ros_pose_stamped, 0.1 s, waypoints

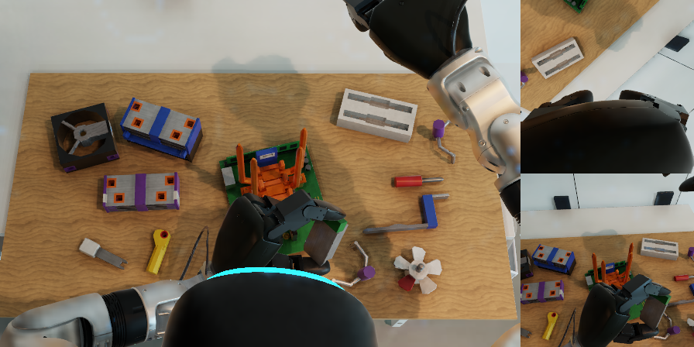R 424 -88 252, 39 26 -88, 46 78 43, 26, tips -30 67 135, -29 100 127, -56 40 57. L 220 -52 140, 15 -96 -25, 58 -11 81, 63, tips 8 47 133, 8 121 137, 43 42 57. Camera 0 0 859, 38 4 -92, 9 -100 -1
right_pose: {position: {x: 0.4236, y: -0.0876, z: 0.2522}, orientation: {x: 0.276, y: 0.930, z: 0.186, w: 0.155}}
right_gripper: {position: 0.0264}
right_thumb: {thumb_x: -0.0303, thumb_y: 0.0667, thumb_z: 0.1350}
right_index: {index_x: -0.0291, index_y: 0.0996, index_z: 0.1266}
right_middle: {middle_x: -0.0563, middle_y: 0.0404, middle_z: 0.0568}
left_pose: {position: {x: 0.2203, y: -0.0522, z: 0.1402}, orientation: {x: 0.735, y: 0.288, z: -0.130, w: 0.600}}
left_gripper: {position: 0.0632}
left_thumb: {thumb_x: 0.0082, thumb_y: 0.0468, thumb_z: 0.1335}
left_index: {index_x: 0.0082, index_y: 0.1207, index_z: 0.1368}
left_middle: {middle_x: 0.0435, middle_y: 0.0421, middle_z: 0.0571}

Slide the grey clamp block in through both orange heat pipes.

right_pose: {position: {x: 0.4234, y: -0.0876, z: 0.2516}, orientation: {x: 0.276, y: 0.931, z: 0.183, w: 0.155}}
right_gripper: {position: 0.0327}
right_thumb: {thumb_x: -0.0303, thumb_y: 0.0675, thumb_z: 0.1348}
right_index: {index_x: -0.0288, index_y: 0.0987, index_z: 0.1264}
left_pose: {position: {x: 0.2210, y: -0.0602, z: 0.1502}, orientation: {x: 0.706, y: 0.293, z: -0.116, w: 0.634}}
left_gripper: {position: 0.0184}
left_index: {index_x: 0.0082, index_y: 0.1209, index_z: 0.1368}
